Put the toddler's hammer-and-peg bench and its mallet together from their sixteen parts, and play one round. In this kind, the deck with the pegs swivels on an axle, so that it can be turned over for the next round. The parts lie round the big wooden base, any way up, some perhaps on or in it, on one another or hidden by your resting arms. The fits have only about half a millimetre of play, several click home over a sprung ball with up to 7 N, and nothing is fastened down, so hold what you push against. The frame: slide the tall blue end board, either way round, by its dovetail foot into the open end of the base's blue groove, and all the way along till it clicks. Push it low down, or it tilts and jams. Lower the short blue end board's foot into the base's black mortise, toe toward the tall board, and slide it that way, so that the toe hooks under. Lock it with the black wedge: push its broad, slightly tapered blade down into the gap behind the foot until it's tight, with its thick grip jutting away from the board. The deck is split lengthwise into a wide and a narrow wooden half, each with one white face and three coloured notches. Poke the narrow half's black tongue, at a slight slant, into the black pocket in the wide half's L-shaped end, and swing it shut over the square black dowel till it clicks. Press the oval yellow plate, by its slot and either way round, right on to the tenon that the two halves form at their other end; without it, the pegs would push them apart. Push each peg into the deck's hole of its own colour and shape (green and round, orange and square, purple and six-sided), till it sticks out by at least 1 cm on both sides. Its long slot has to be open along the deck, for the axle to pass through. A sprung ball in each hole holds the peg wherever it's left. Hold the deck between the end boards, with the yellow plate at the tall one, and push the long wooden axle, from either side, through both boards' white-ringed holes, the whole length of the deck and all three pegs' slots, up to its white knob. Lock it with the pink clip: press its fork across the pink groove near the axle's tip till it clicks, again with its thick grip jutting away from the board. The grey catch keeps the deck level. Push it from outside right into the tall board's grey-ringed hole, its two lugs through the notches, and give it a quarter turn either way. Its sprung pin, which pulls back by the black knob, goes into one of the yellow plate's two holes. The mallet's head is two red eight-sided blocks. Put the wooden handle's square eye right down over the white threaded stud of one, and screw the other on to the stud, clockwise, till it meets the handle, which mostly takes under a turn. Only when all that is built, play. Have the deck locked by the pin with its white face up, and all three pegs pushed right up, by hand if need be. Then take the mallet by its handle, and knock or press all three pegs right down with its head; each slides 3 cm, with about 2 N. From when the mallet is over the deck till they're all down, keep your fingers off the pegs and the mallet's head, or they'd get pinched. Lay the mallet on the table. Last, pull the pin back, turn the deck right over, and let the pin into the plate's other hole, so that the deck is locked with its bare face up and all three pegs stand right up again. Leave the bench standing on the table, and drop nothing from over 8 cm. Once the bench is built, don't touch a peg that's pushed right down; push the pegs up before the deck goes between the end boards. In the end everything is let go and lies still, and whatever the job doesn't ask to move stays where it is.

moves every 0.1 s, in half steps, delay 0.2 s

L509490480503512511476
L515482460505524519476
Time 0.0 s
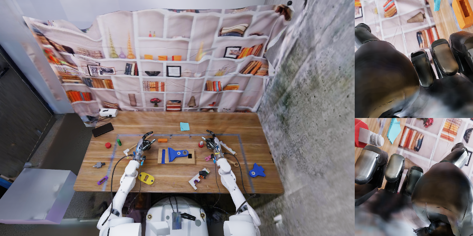C553 R554790432429462559456458420094e591765287 L461788424591481537475545585094e415765284

L517482457507530524491
L520488463506532526500
L521490471504530525500
L521488475507530524500
L523490476506530526500
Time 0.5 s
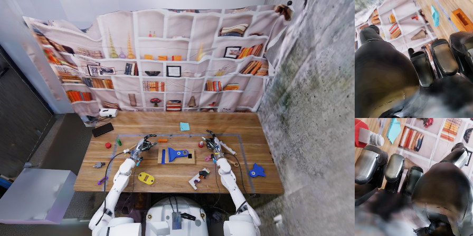C553 R554790432429462559456458420094e591765287 L465784414599498513488538592069e407760285

L519492478506528526500
L519492483508526527500
L521492482508528527500
L521490482507528529500
L519490486507526529500
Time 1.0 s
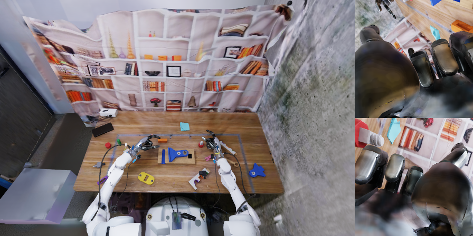C553 R554790432429462559456458420094e591765287 L471784408597521489504532595069e401753291

L522492485507524529500
L524494486507524529500
L524494486506524531500
L525494489508524532500
L525494489508522532500
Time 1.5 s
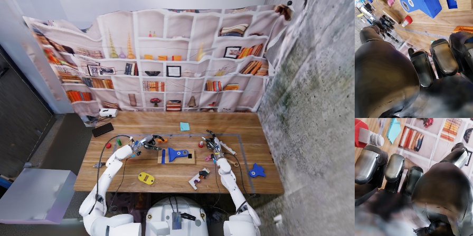C553 R554790432429462559456458420094e591765287 L476783404584546471516530594069e399746298

L525494489508522532500
L525496489507520533500
L526496490508518534500
L528496491508518534500
L528496491508518534500
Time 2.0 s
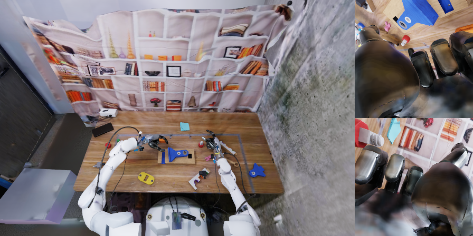C553 R554790432429462559456458420094e591765287 L481784401560570462524530592069e398740305

L532498492508514534500
L533498491510514535500
L534500492510512535500
L533500493510510535500
L534502492510508535500
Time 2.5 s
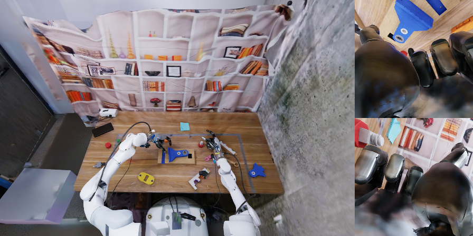C553 R554790432429462559456458420094e591765287 L486786399530588462524531592069e401735313

L534504492512508536500
L536506493512506536500
L538508494513504535500
L537510495513502535500
L535514494513500535500
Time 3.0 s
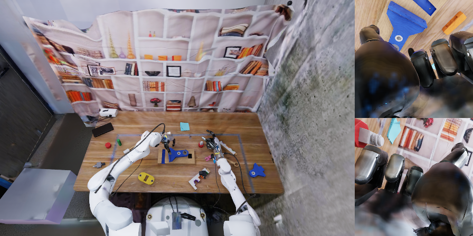C553 R554790432429462559456458420094e591765287 L492787399498596472518528594069e409733322

L536516497513496535500
L536518497513496535500e568472550
L534522501515492534500e576466552
L527522508519490536500
L526526510517488535500
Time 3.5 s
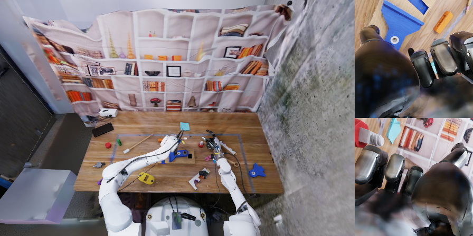C553 R554790432429462559456458420094e591765287 L500791400471594483505519598069e425730332

L524528511515488531500
L514520508510492519500e568468522
L509516509507494513500e551464519
L501506523511494513500
L505508519510494510500
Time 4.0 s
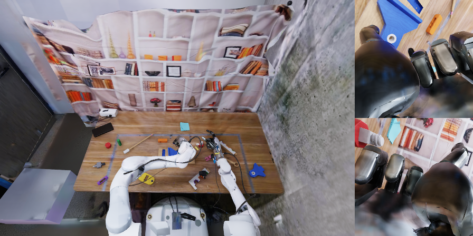C553 R554790432429462559456458420094e591765287 L505796402454588489494509599069e444725338

L503512511507494508500
L503512511505496507500e541478505
L504512509504496509500e544474507
L503502520510496510500
L501502514506496506500
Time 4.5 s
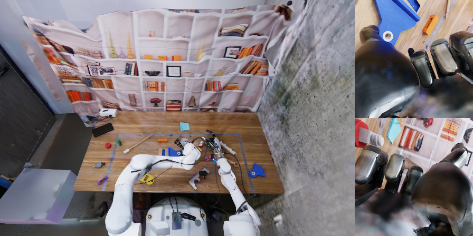C553 R554790432429462559456458420094e591765287 L507799405448585492489503599069e453722339

L497504505
Le505488503
Le505488503
L502494505
L503496502
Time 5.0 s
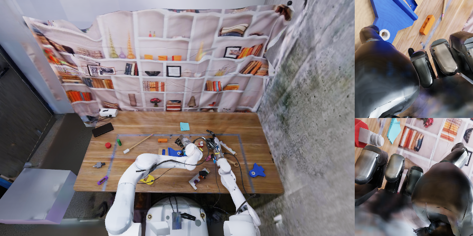C553 R554790432429462559456458420094e591765287 L507800406446584492487501599069e457721339

hold
hold
hold
hold
hold
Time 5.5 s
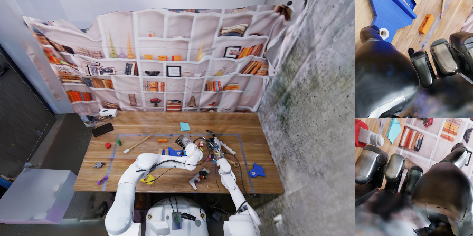C553 R554790432429462559456458420094e591765287 L507800406446584493488500599069e458720339

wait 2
L495522497
L490544494
L490540490
L490538490
L491534495500502500500e502506497
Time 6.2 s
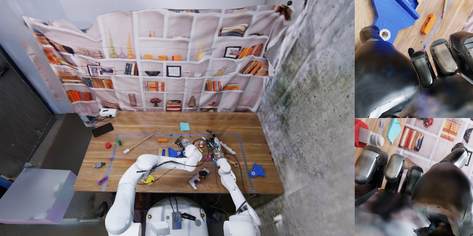C553 R554790432429462559456458420094e591765287 L506805405446584493488500599069e458722338

L490538494e504504497
L489526499
L489518499
L489518496
L490516497
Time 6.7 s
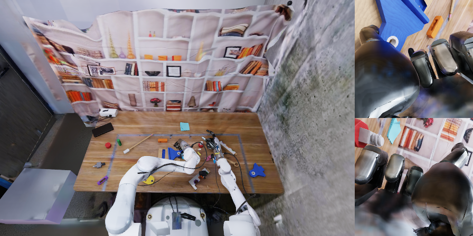C553 R554790432429462559456458420094e591765287 L505811405446584494489500599069e458725337

L492514498
L489514499
L489514499
L490514497
L494508499499500502460
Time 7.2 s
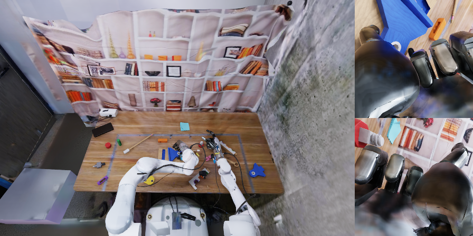C553 R554790432429462559456458420094e591765287 L503814404446584494489500599069e457727337

L496504500499500502460
L498502499500500500460
L499502497500500500460
L499502497500500500460
hold
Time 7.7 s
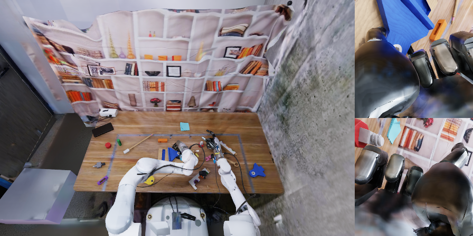C553 R554790432429462559456458420094e592765286 L502815404445584494489500599046e456727337

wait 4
R482490492502492488460 L500478500
R463480484504482472460 L500454500
R459478484505482471460 L477438503501500494490
R463486484503484474460 L456436505503502490490
R465490485503484479462 L442444502502500488490
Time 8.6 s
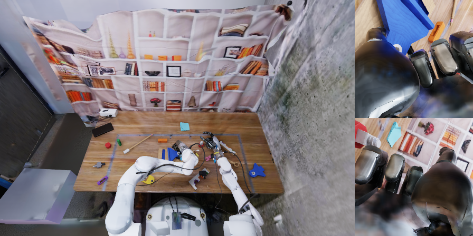C553 R549788429419472552458466416039e596763286 L501810403446584493489501599046e451723338

R468492487503484479485 L449444497503502486490
R467494489504486477500 L447444496503502483490e406456500
R466494488504486477500 L449444497503502483490e406460491
R466496488504484477500 L447442496505502480490
R466498488504484477500 L448446491505502475490
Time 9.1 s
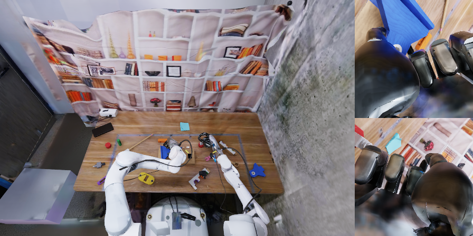C553 R541787426410488541463476410000e601759288 L486798401456590493489503599046e429715338

R467498489503486479500 L447452489502500476490
R462500486504484477500 L447454484503502474490
R459504484504482472500 L448452482504502468490
R468502487503486479500 L457462487503500474490e411512421
R464502487503484479500 L459464487504502472490
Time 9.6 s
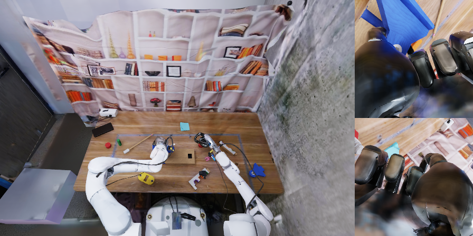C553 R533788423404507528471486405000e605755291 L472788397477597495491503600046e403712325

R457510483504480472500 L457462483505504466490
R449512481504478468500 L444462482506500464490
R449514481505478466500 L450464483506500464490
R449516481505478466500 L460474482506500464490
R449520481504478468500 L460480485506500464490
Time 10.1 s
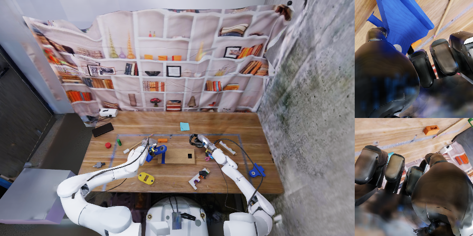C553 R523792418406531513484494401000e606752296 L461782391505600495494505600046e383710301

R448522482504478468500 L467488481506502464490
R448526482504478468500 L467496481503500465490
R444526480506476469500 L478504474505502459490e496542401
R443530479506476469500 L478510465505502450490e496536397
R443536479504478468500 L478516458505502441490e498544396
